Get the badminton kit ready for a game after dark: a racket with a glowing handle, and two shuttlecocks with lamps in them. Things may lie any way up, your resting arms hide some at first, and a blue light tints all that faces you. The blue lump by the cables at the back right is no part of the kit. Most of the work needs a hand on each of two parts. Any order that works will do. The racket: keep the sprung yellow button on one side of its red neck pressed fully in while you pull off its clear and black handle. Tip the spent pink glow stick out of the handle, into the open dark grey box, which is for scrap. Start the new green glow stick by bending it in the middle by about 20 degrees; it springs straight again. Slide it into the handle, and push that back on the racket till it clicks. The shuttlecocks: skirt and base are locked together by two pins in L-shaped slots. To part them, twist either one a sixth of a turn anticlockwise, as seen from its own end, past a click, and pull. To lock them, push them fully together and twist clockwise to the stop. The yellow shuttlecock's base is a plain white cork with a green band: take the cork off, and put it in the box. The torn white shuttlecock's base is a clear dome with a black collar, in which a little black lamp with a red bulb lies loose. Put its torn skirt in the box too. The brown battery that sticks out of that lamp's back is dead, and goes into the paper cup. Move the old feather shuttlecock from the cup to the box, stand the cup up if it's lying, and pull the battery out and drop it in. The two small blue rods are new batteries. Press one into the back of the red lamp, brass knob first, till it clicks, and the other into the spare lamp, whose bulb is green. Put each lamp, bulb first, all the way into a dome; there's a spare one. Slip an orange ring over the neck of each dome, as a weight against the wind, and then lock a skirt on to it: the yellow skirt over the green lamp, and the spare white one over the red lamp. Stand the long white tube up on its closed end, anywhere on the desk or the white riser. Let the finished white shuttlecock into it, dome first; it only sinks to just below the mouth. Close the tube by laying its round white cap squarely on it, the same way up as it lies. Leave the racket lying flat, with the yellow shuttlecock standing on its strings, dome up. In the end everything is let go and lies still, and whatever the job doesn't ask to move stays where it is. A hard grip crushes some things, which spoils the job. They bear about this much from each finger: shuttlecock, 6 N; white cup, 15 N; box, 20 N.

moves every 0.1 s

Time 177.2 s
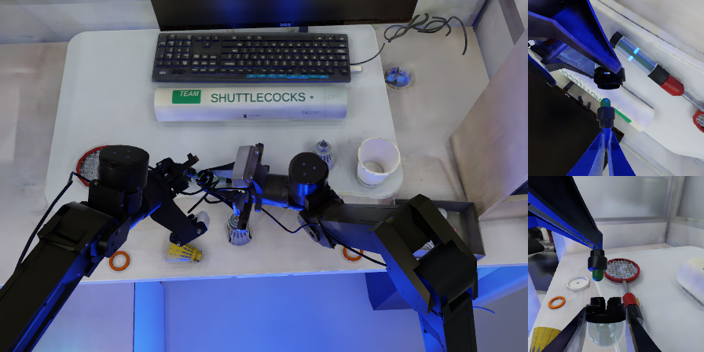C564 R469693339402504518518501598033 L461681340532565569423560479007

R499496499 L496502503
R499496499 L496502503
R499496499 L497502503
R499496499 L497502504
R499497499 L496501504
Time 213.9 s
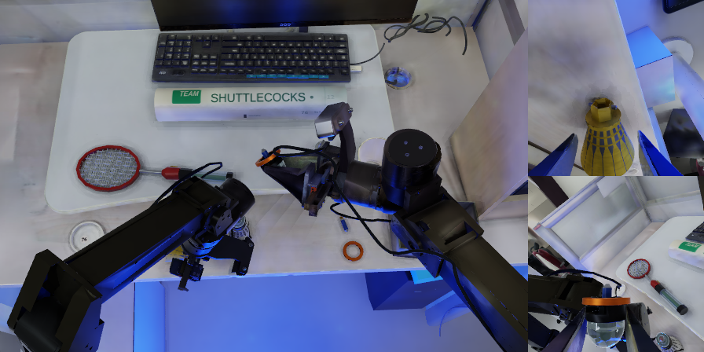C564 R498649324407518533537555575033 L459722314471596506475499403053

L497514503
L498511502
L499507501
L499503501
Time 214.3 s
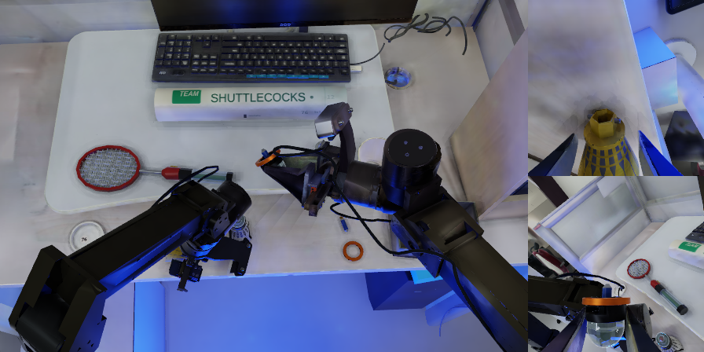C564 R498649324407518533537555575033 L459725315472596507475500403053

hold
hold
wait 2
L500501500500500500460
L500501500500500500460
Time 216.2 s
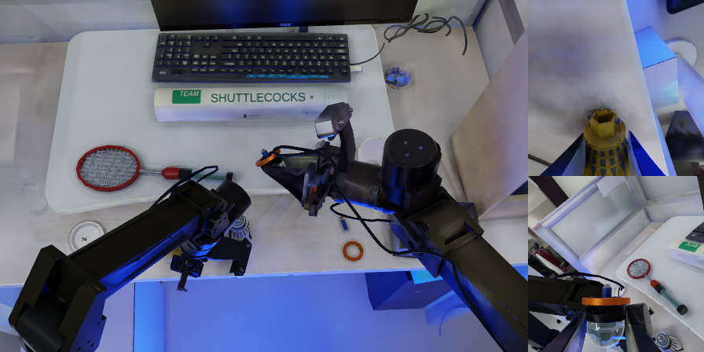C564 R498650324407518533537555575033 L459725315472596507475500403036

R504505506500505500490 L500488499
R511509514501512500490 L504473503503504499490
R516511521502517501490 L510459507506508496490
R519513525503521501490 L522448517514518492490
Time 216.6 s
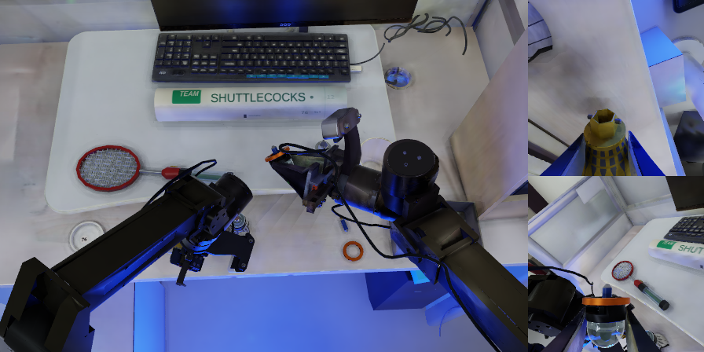C564 R502656330414520547550555567033 L461716317476596514468506405036

R520512526503521501490 L530445523520526489490
R515506519503516501490 L537441529525530486490
R510501513503510501490 L538440531526531485490
R504498507502505501490 L539440531526532486490
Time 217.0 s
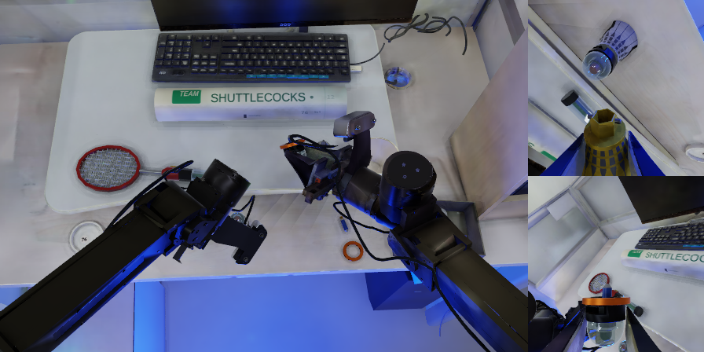C564 R507660336424520562561554558033 L473696328503588547441539429036

R501497503 L541441529526533486490
R500496501 L541439529526533485490
R500496501 L541436529527533484490
R500496501 L542434528527533484490
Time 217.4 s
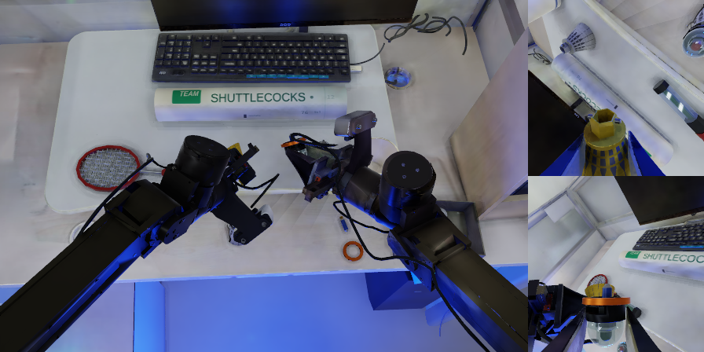C564 R508660337425520563562554557033 L487677340540568562430566473036

R500496500 L542431527528533484490
R499496500 L540434525527532484490
R500496500 L538439522525530485490
R500496501 L529454511520523489490
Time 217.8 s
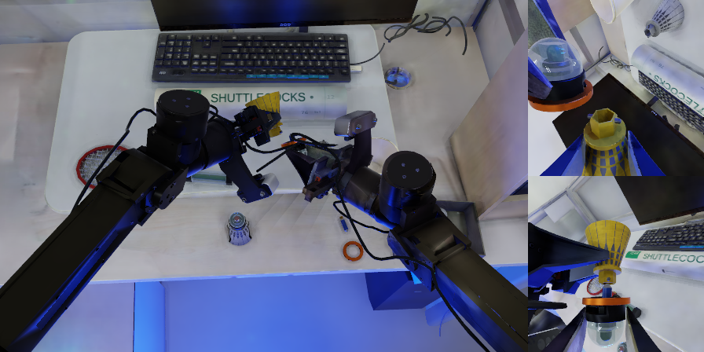C564 R508660337425520563562554557033 L500657351572540557441579519036

R500496501 L522468501514516492490
R499496500 L514483493508509495490
R499496500 L509491490505505496490
R500496500 L505493492503503497490
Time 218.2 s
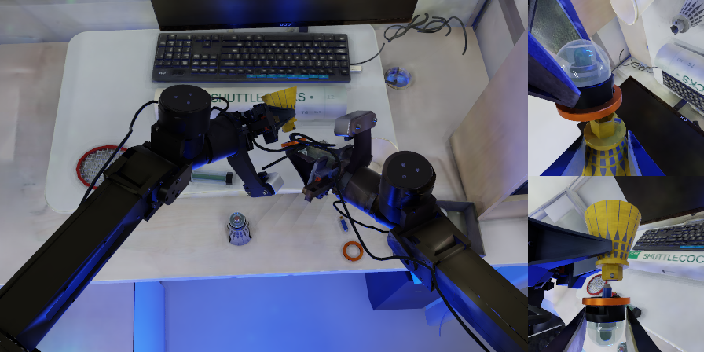C564 R508660337425520563562554557033 L505655350579533552447579530036

R500496501 L503489495503502497490
R500496501 L502486497503501497490
R500496500 L501487497503501498490
R499496500 L501488497502501498490
R499496500 L501488498502501498490
R500496500 L501489498502501498490
R500496501 L501489497502501498490
R500496501 L501488497502501498490
R500496500 L501489498502501498490
R499496500 L501489498502501498490
R499496500 L501489497502501498490
R500496500 L501489497502501498490
R500496501 L501488498502501498490
R500496501 L501489498502501498490
R500496500 L501489497502501498490
R500496500 L501489497502501498490
R499496500 L501489498502501498490
R499496500 L501489498502501498490
R500496500 L501489497502501498490
R500496501 L501489498502501498490
R500496500 L501489498502501498490
R500496500 L501489497502501498490
R500496500 L501489497502501498490
R500496500 L501489498502501498490
R500496500 L501489498502501498490
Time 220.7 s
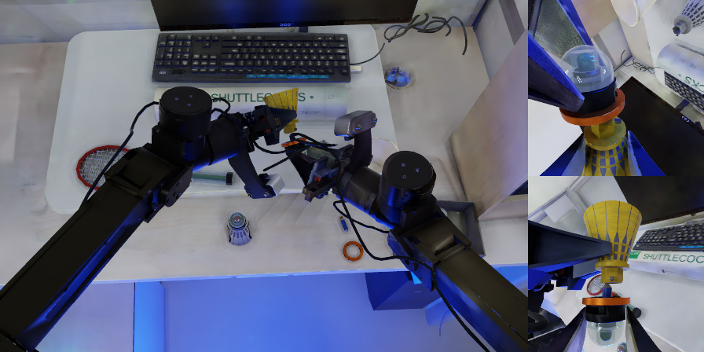C564 R508660337425520563562554557033 L506655350579532552447579532036

R500497500 L501489497502501498490
R500497500 L501489498502501498490
R499498500 L501489498502501498490
R499498500 L501489497502501498490
R500498500 L501489498502501498490
R500498501 L501489498502501498490
R500498501 L501489497502501498490
R500498500 L501489497502501498490
R500498500 L501489498502501498490
R500498501 L501488498502501498490
R500499501502501501490 L501489497502501498490
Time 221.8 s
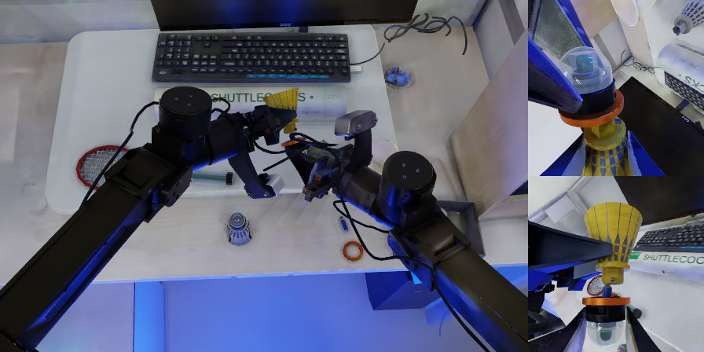C564 R508660337425519563562554557033 L506655350579532552447579532036

R500501502503503502490 L501489497502501498490
R500502503503504503490 L501489498502501498490
R499502503503503504490 L501489498502501498490
R499499506502502502490 L501489497502501498490
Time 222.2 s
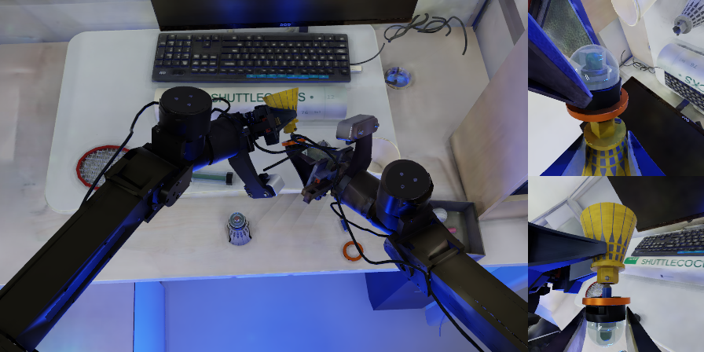C564 R508661338427515567562554557033 L506655350579532552447579532036

R498495508 L501489497502501498490
R498495506 L501489498502501498490
R499497503 L501489498502501498490
L501489497502501498490
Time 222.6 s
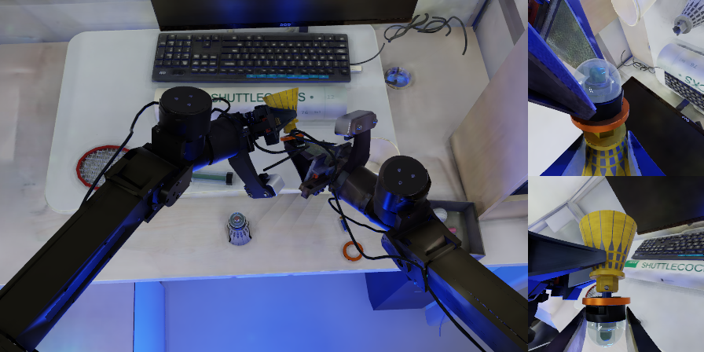C564 R507660339427513567562554557033 L506655350579532552447579532036

L501489497502501498490
L501489498
L501489498502501498490
L501489497502501498490
L501489497502501498490
L501489498
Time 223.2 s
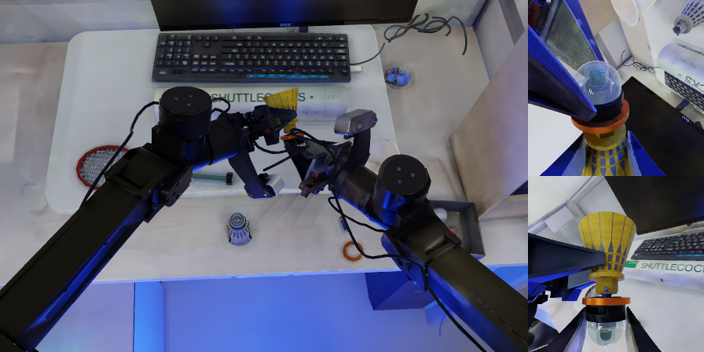C564 R507660340427514567562554557033 L506655350579532552447579532036

L501489498
L501489497
L501489497
L501489498502501498490
L501489497
L501489497502501498490
R499499502 L501489497502501498490
R498499503 L501489498
R498497505 L501489498502501498490
R498496506 L501489497
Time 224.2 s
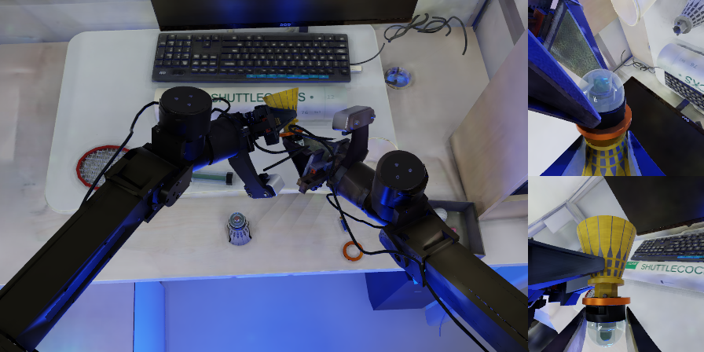C564 R507660341427514567563554556033 L506655350579532552447579532036

R499497504 L501489497
L501489497502501498490
L502489496501502498490
L502489496501502498490
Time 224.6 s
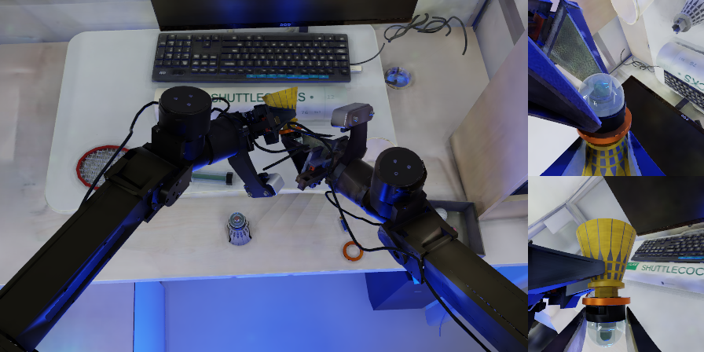C564 R506659342427514567562554556033 L505655350579532553447579532036

L502489496501502498490
L502490496502502498490
L502490496502502497490
L502490496502502497490
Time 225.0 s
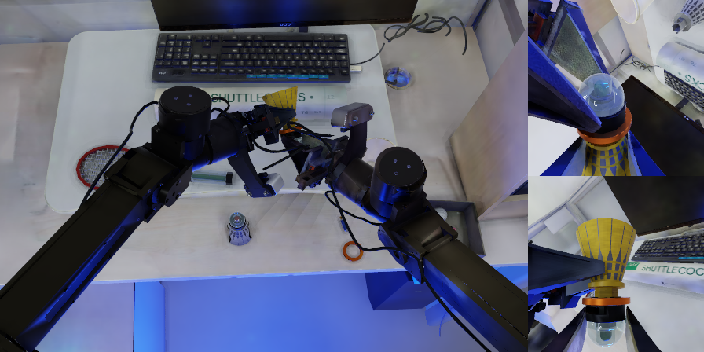C564 R506659342427514567562554556033 L505654350579532553447579532036

L502490496501502498490
L502489496501502498490
L502490496
L502490496501502498490
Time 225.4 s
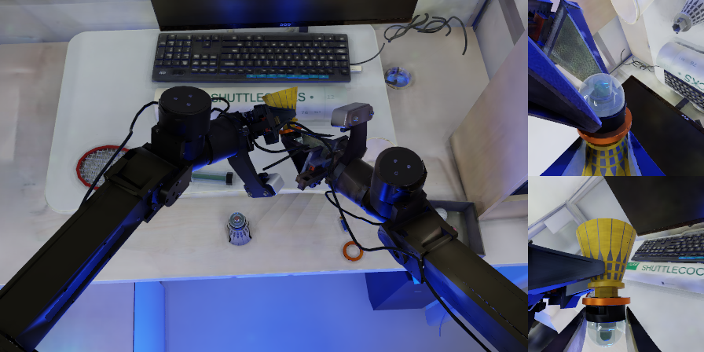C564 R506659342427514567562554556033 L505654350579532553447579532036

L502490496501502498490
L502490496501502498490
L502490496501502498490
R500499500 L502490495501502498490
R499499501 L502493494
R499499503 L503495494
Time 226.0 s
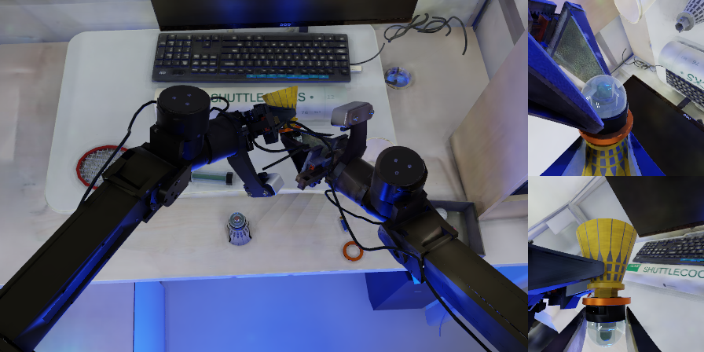C564 R506658342427513567562554557033 L505653350579531553447579532036

R500499505 L503497494
R500501505 L504499492
R500500504 L506500491500502498490
R501500503 L507500490499503498490
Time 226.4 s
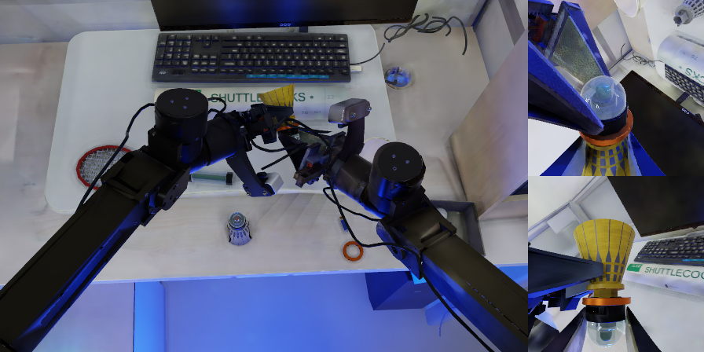C564 R505658342426514566561554558033 L504653350578530556447578532036

R502500503 L508500490499504498490
R502502501 L507499492498505499490
R503503499 L506497494498505499490
R503502499 L506497494499504499490
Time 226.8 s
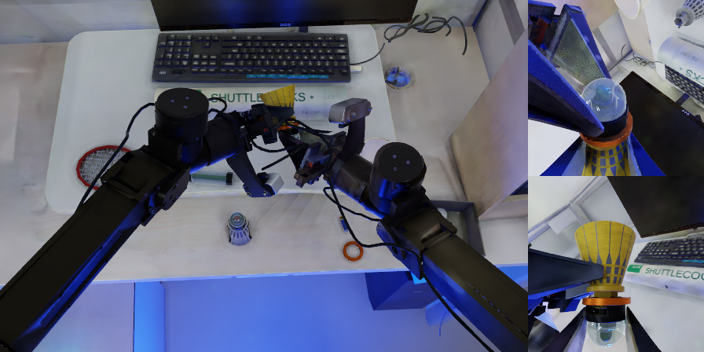C564 R505657342426513566561554558033 L504653349578530555447578532036

R503504500 L506498495499504499490
R502504501 L505498496500503499490
R502504500 L505498496500503499490
R502504500 L505497496500503498490
R503504501 L505498495500503498490
R503504501 L505497496500503498490
R502504500 L505497496500503498490
R501504500 L505497496500503499490
R502504500 L505497496500503499490
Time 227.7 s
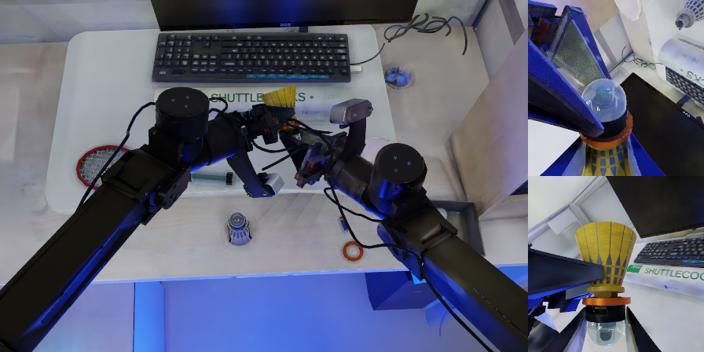C564 R505657342426513566561554558033 L505653349578531554447579532036

R502504501 L505498495500503499490
R502504501 L504498496500503498490
R502504500 L504498496500503498490
R502504500 L504497496500503498490
R502504501 L504498496
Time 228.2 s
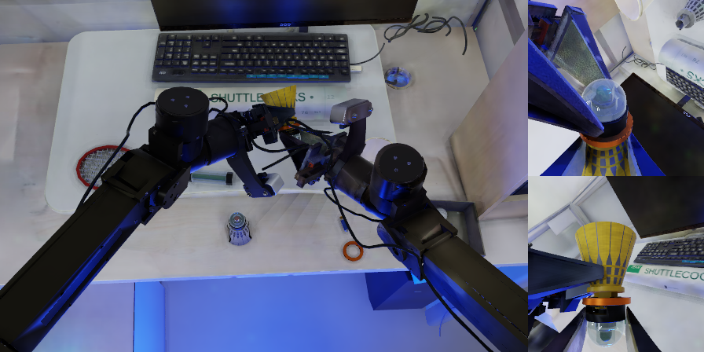C564 R505658342426513567561554558033 L505653349579531554447579532036

R502504501 L505497497
R502504500 L505497498501502499490
R502504500 L504497498
R502504500 L504497498
R502504500 L504497498
R502504500 L504497497
R501503501 L504497498
R501503501 L503496498
R501503501 L503496498
R500503500 L503496498
R500503500 L503496498
R501503501 L503497498
R501503501 L503497498
R500503500 L503497498
R500503500 L503497498
R501503500 L503497498
R501503500 L503497498
R500503500 L502497498
R500503501 L502498497
R500503502 L502499497
R499502502 L502500496
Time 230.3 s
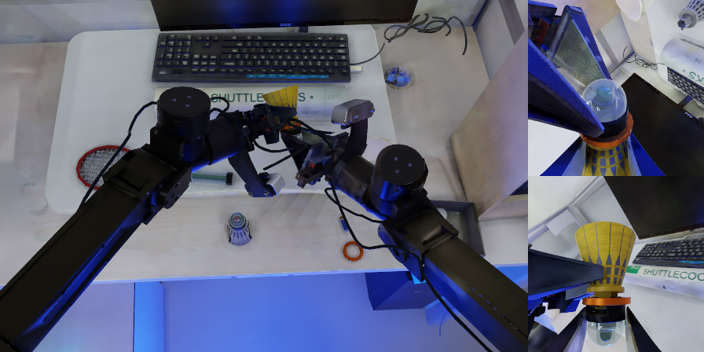C564 R506657342427512567562554557033 L505653349579530554448579533036

R498501503 L503501495
R498501504 L503502493
R498501504 L503503492
R498500504 L503502491
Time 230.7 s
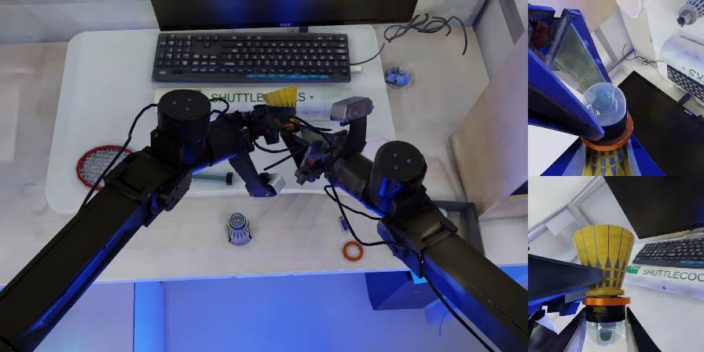C564 R506657343427513567562554557033 L505653350578529555447578533036

R499500504 L504502490498503500490
R499500503 L505503490498504500490
R500500502 L506503489498504500490
R500501501 L505502491498504499490
R501502500 L505501492498504499490
R501503499 L505500493498505500490
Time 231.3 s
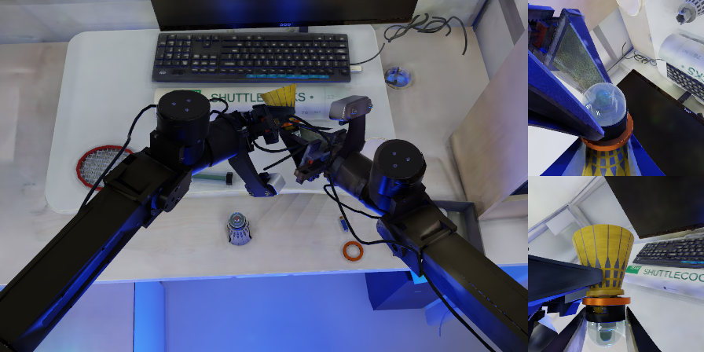C564 R505657343427513567562554557033 L505653350578529556447578533036

R502504498 L504499495498504500490
R501504499 L503500495498504500490
R500504500 L503500496498503499490
R500505500 L502500496
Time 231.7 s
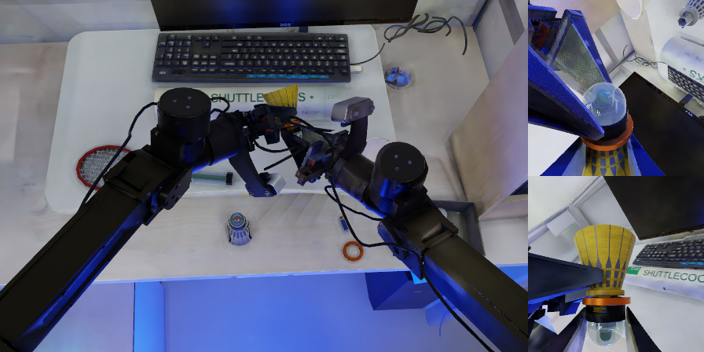C564 R506657343427512567562554557033 L505653350579530554447578533036

R501505500 L502500496
R500504500 L502500496
R500505500 L502500496
R500505500 L502500496
R500505500 L501500496
R500505501 L501500497
R500505501 L502500497
R500504501 L502500497
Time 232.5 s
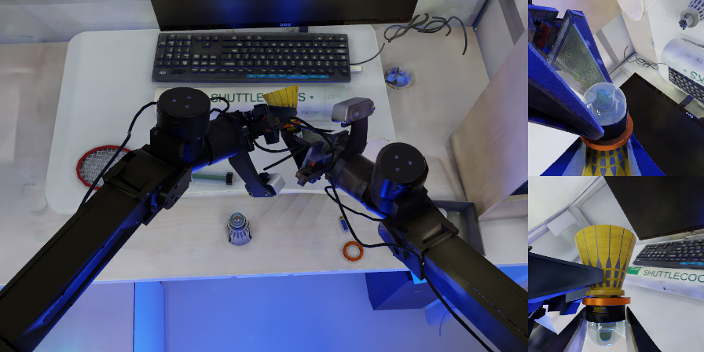C564 R506657343427512567562554557033 L506653349579530553448579533036

R500504501 L502500497
R500505501 L502500497
R500505501 L502500497
R500504501 L502500497
R500504501498498503490 L501500497501504497490
R500504501497496506490 L502500497502506494490
R498503500495490513490 L502499497504511486490
R498501500494486519490 L502497497506515480490
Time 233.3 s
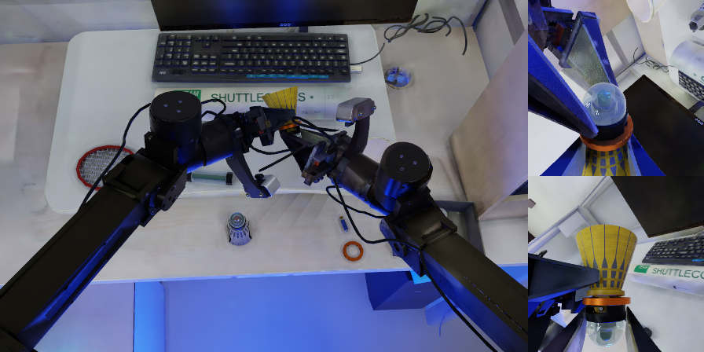C564 R506658342421507560551562560033 L505654349586519547460583539036

R498500499492483524490 L503496496508518476490
R499497499492482526490 L502493495509519474490
R499495498493483525490 L501492494509518474490
R499495498493484524490 L500492493509518475490
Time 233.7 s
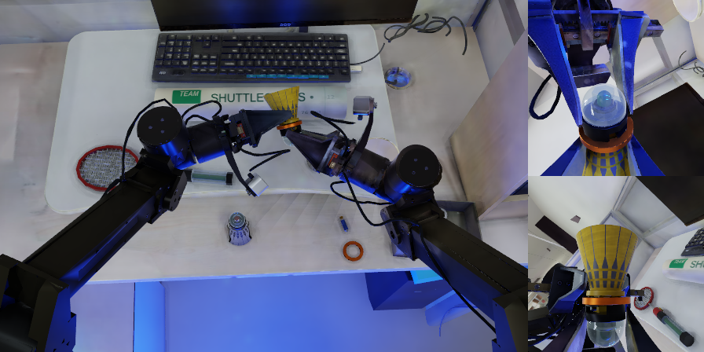C564 R506658343411486543516578560033 L506654350595487528496585552036

R500495499494488519490 L500492494506513481490
R500496499495491513490 L500493494504509487490
R500495499496495508490 L500492494503505493490
R499498500497497503490 L499494496503502496490
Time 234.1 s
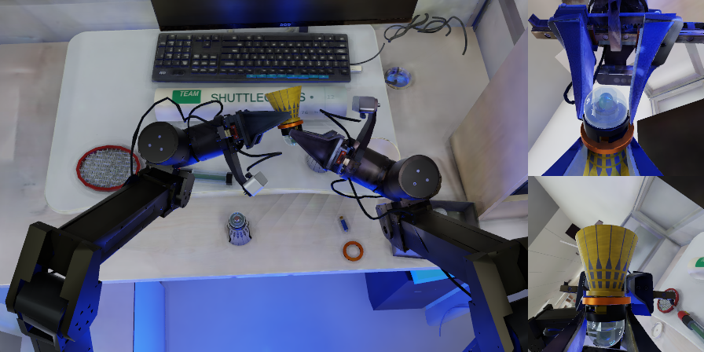C564 R506657342410474535500581559033 L506653349595472517514582555034

R499501501497500500490 L499496499501499499490
R499503501497501498490 L499497501500498501490
R499505500497501499490 L499497503
R500505500 L499496504501497500490
